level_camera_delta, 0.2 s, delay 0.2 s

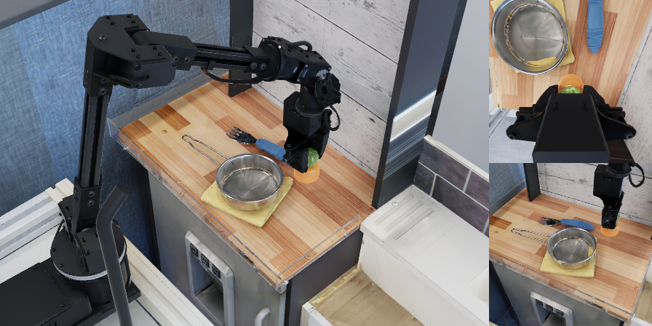R 89 731 722, 1 100 1, 65 -1 76, 31. Camera 816, 0 72 69, 100 0 0

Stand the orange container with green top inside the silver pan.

R486492500500499500494
